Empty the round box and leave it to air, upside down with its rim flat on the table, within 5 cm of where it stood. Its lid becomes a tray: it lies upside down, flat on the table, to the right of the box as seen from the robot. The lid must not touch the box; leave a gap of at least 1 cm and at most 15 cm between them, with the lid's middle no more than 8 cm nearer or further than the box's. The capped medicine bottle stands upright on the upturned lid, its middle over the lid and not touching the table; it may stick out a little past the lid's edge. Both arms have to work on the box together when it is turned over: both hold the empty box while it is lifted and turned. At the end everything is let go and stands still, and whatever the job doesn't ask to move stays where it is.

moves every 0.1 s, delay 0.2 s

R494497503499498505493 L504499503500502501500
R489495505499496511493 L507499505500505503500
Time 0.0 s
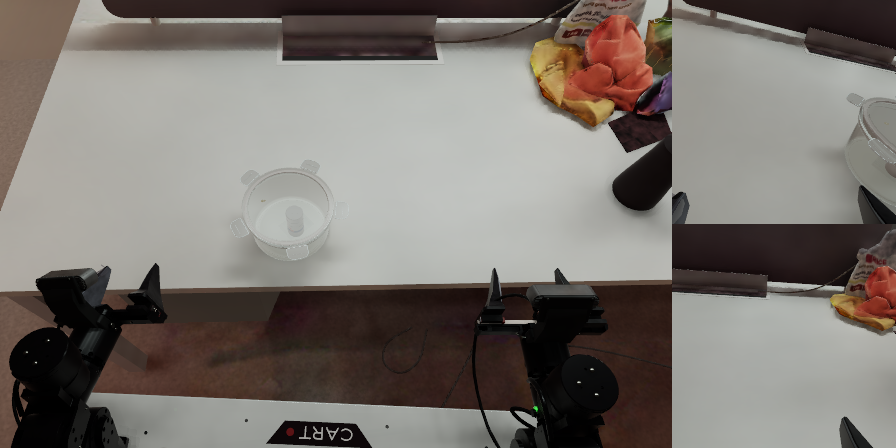C560 R574659319502509600600497498088 L426666323515520597594468492088

R483488508500494517489 L511496508501507504494
R480483510500493520492 L515493510502510505494
R477483512499493521488 L516491511503511505493
R476485513498493522492 L517490512505511505500
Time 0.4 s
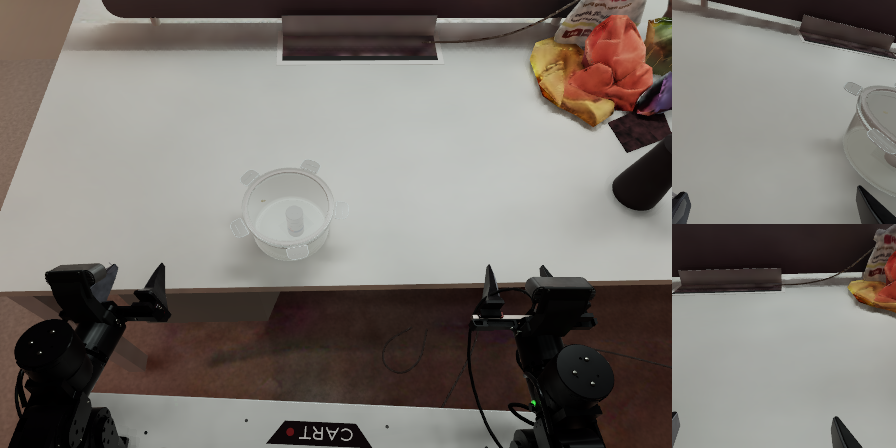C560 R569659321495514599599511503077 L428668325519525595595470488085

R475487513498494522489 L517491512505511505494
R474486514497494522492 L517493512505511506500
R473487514497494522488 L517494511505511506494
R472489514496494522492 L518494511505511505500
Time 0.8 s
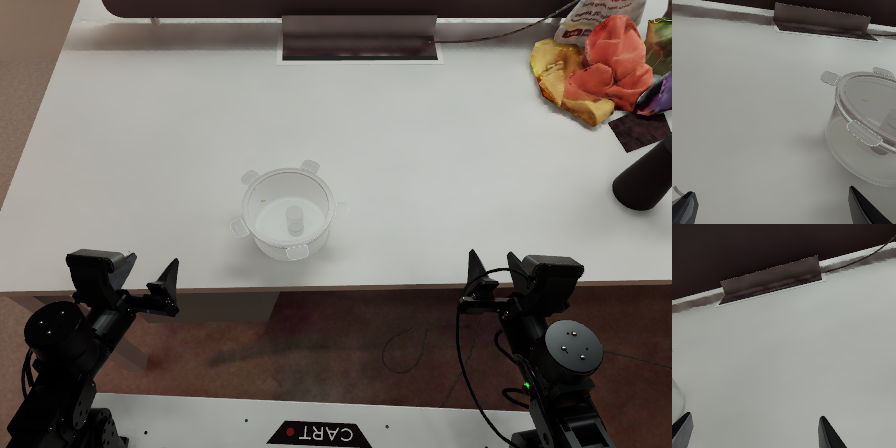C560 R560656326482517597593536511063 L434669329529526592594475477078

R471491514495494521488 L518495511505511505495
R470492514495494521492 L518497511505511504500
R468494513494494521489 L518499510505511504494
R467495513493494521492 L518499509505511504500
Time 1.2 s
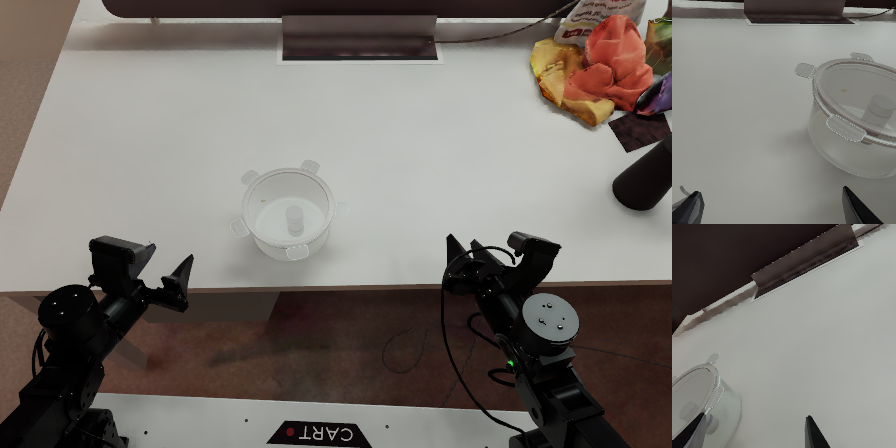C560 R549656331471520594580559512049 L439671333539528588592481466072

R466497512492494521488 L518501508506511504494
R465500511492495521492 L518503508506511504500
R463503509491495520489 L518504507506511504495
R463504509491495519492 L518504506506511504500
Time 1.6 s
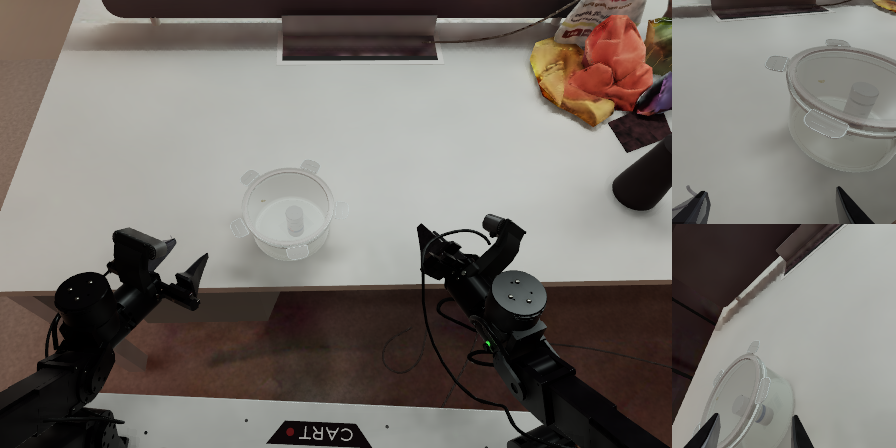C560 R536658335458522588562578510035 L445674336548529583588486454065

R478499506495497513495 L513500503505508503500
R477501504494497513500 L512501502505508502500
R471505504492497515500 L514505502504509502500
R476505503494497512500 L512504501504508502500
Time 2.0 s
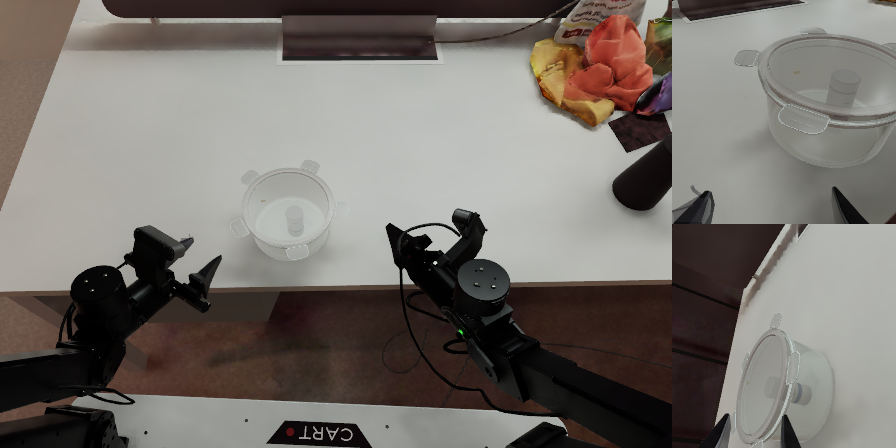C560 R525662338449523583545589503026 L450678337555529579583491445061

R477504502494497512500 L512502501505508502500
R476504502493497512500 L512505500505508502500
R474507501492497511500 L513506499504508502500
R485501501496499507500 L509500499504505501500
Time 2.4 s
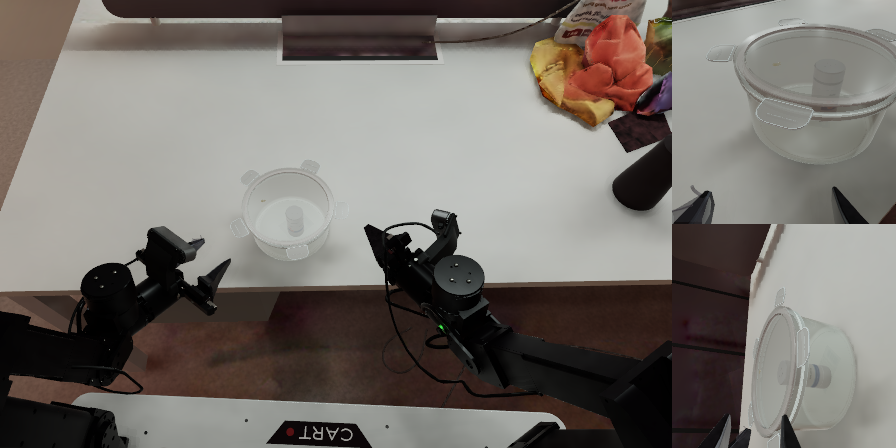C560 R515666338442524578533594495025 L454681338560529574579494439061

R489500500497499506500 L507499499503504501500
R489502500497499506500 L506502499503504501500
R488504500497499506500 L507503498502505501500
R489502500498499505500 L507501498503505500500
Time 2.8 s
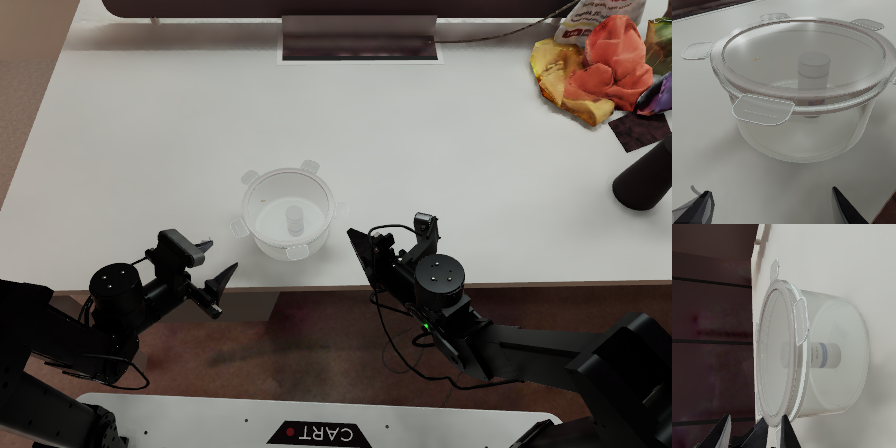C560 R510668338438525575525596489025 L456683338563528572576497435061

R491499501499499505500 L506500499503504500500
R492499500499499504500 L505500498502503500500
R492499500498499504500 L505499498502503500500
R492499500498499504500 L505500498502504500500
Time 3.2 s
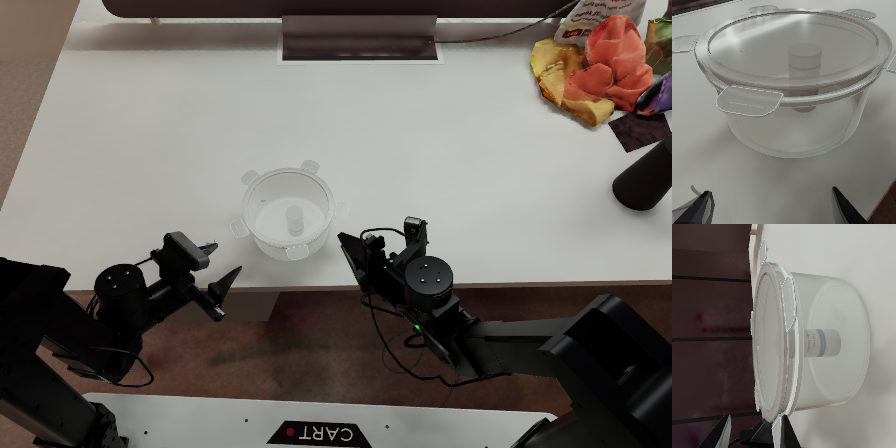C560 R506671338436525573521597484025 L458686337565529570574498433061

R493500500499500504500 L505500498502504500500
R496499500 L504499499502503500500
R498496501 L503498499
R500495502 L502498499
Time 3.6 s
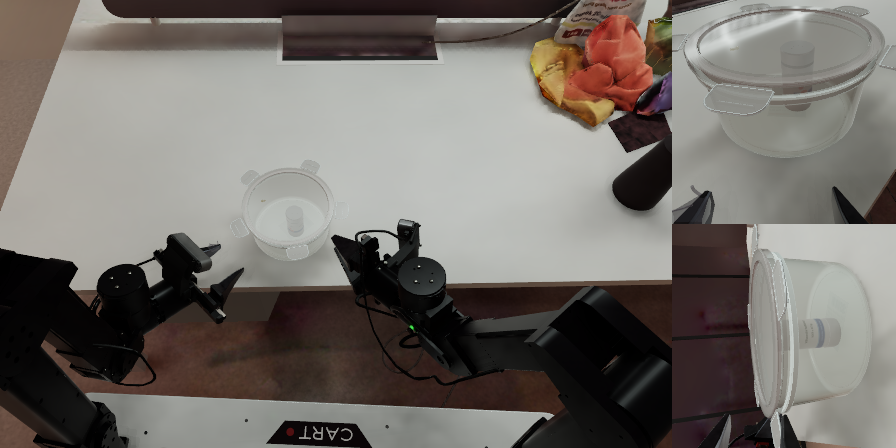C560 R503673337434525571517597481025 L459686337567528569572499431061

R500496502 L502498499
R501497502 L502498499
R501497502 L502497499
R500497502 L502498499
R500498501
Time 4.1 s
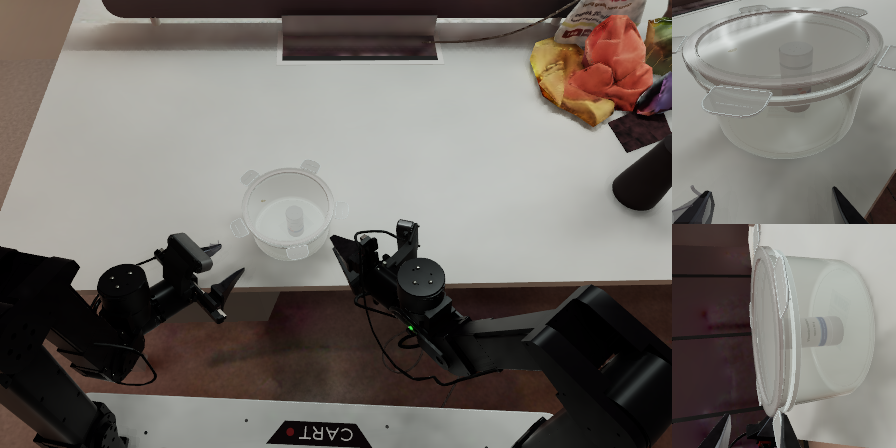C560 R503673337434525571516597482025 L459686337567528569572499430061

hold
hold
hold
R497505503500499500500 L508502506
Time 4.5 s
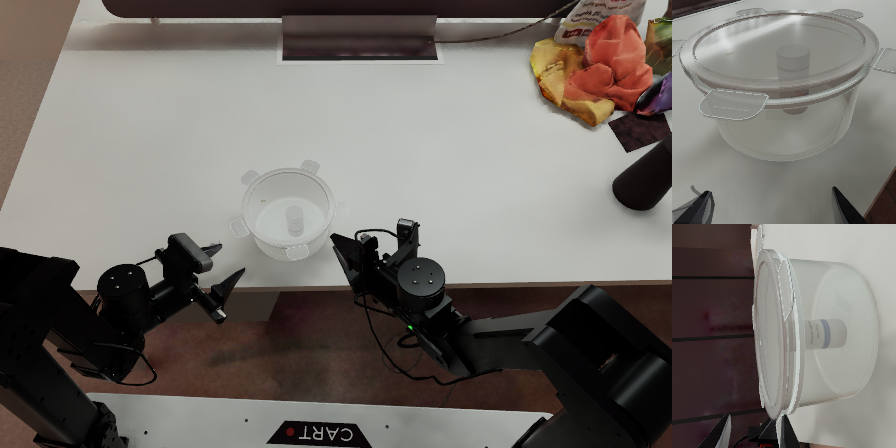C560 R503672338434524571516597482025 L459686337568527568571499430061

R495509506 L514503512
R493511506 L514504514
R494508504500498500500 L510504512
R495507503 L508504510
R495506503 L506504509
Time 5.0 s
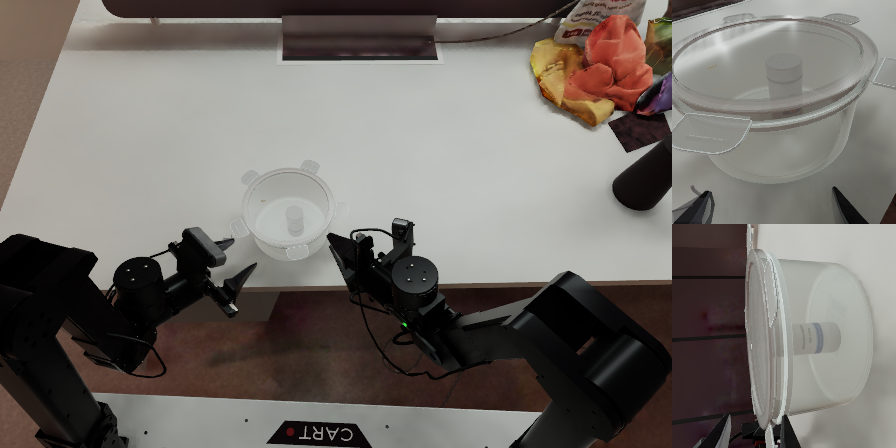C560 R501675339434524571516597482025 L465687340569527567570500428061

R496505502 L505503508498498500500
R497503501 L503502506
R496502502 L502504505
R495501504 L503504505
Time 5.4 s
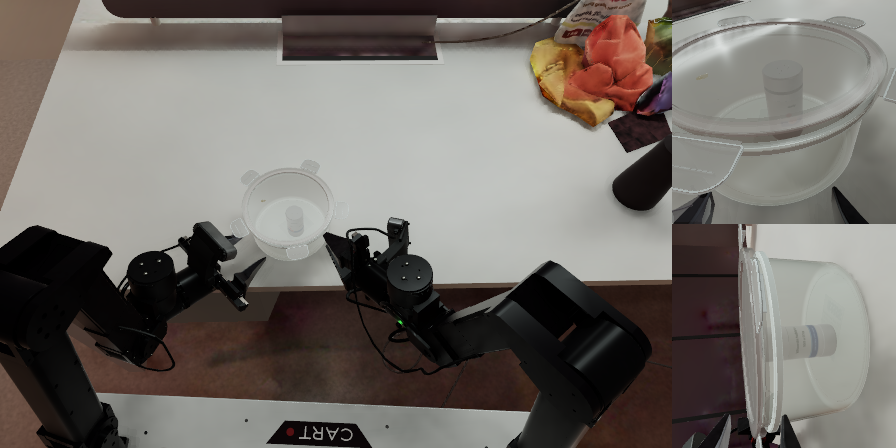C560 R500677341434524571516597482025 L468687343569527567570500428061

R494501505 L504503507
R496502503 L501504505
R499504500 L498504502
R500504499 L498504501
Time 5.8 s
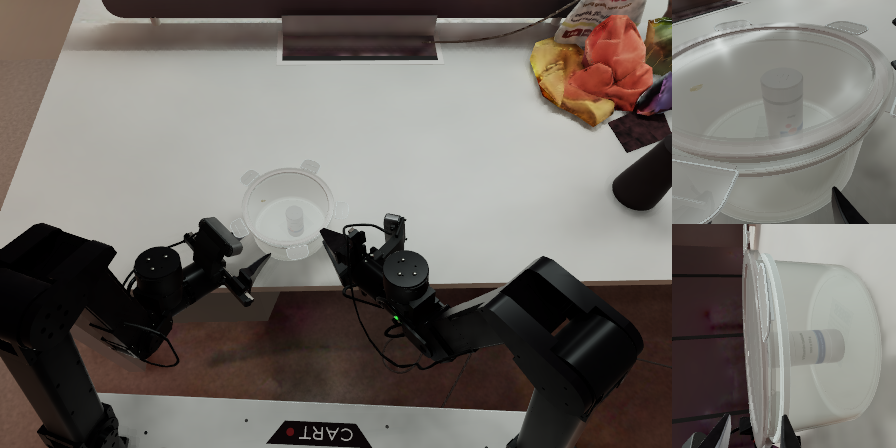C560 R498677342433523571515597483025 L470687345569527567570500428061

R500504499 L498504501
R500504499 L498503501
R500504499 L498503501
R499503499 L498503500
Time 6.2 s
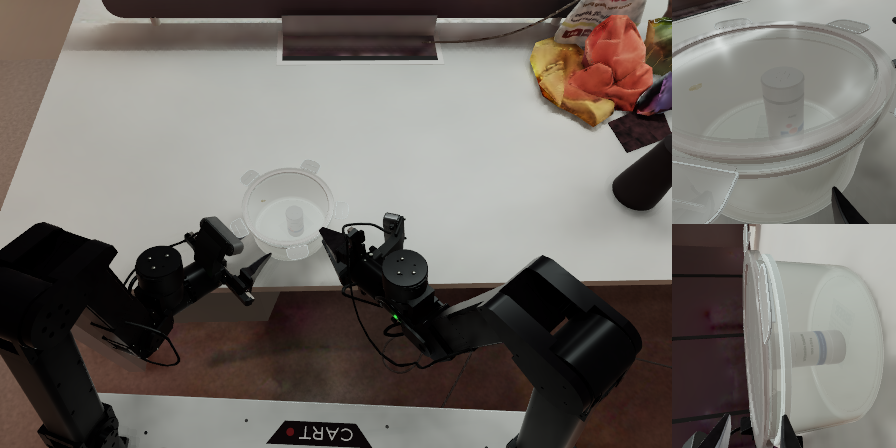C560 R498677343433523571515597483025 L470687345569527567570500429061

R499502499
hold
hold
hold
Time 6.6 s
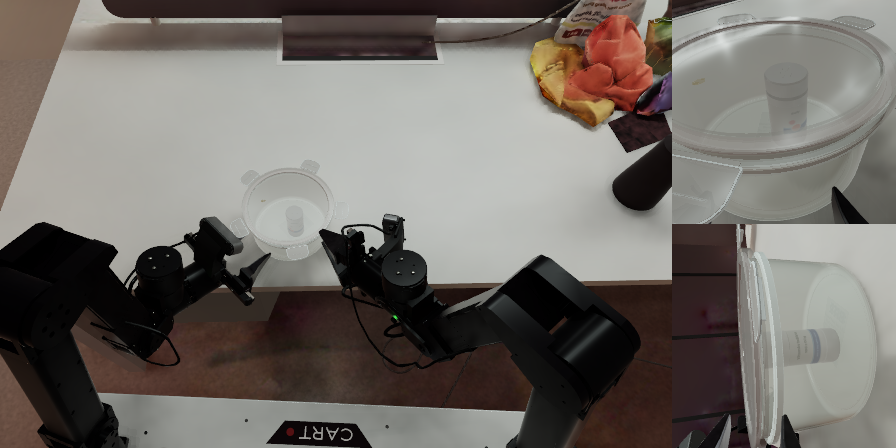C560 R498678343433524570516597482025 L469688345568528568571499429061

R497500503 L500501502
R494500507500499499500 L501501503
R493500508 L502500504
R493500506 L503500504
R496501504500500500475 L502500503
R498501503500501500475 L502500501
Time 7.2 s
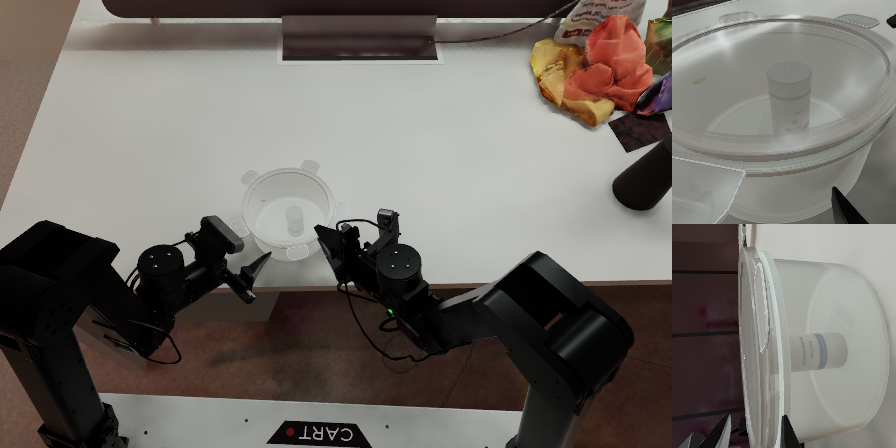C560 R496677345433525570517597482025 L470688346568528568571499430061

R499500502500501500487 L502500502
R499498502500501500492 L504499503
R500498501500501499492 L504501504
R500498501499501499492 L504503503
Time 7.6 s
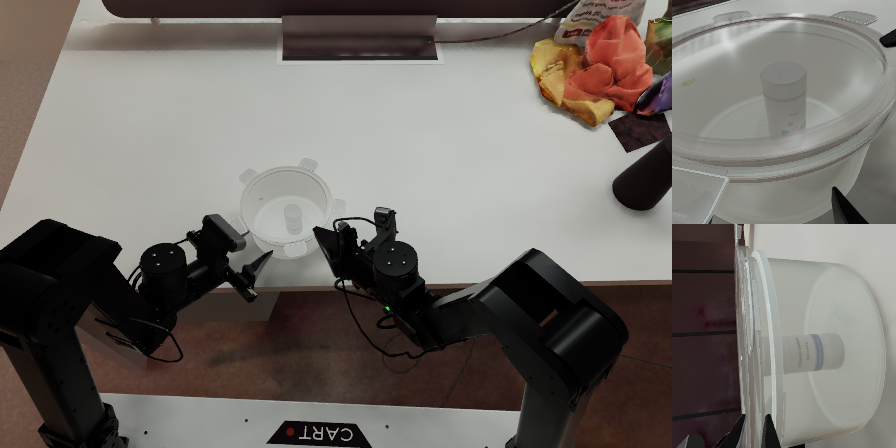C560 R495678346433525569517597482009 L470688347568528568571499430061

R500497500498500498492 L504503502
R500496500497500497492 L504501501
R500496499496500497492 L503501501
R500495499496500496492 L503501501
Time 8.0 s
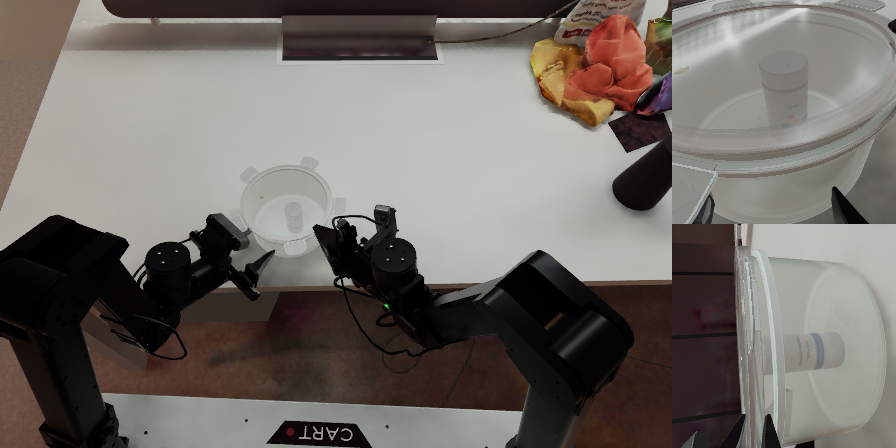C560 R495677346434527570519596481009 L471690348567530568572499430061

R500493499497500497492 L502498500
R500491498498500498492 L501496499
R501482498500500500492 L496490493
R503471499503500503492 L490484487
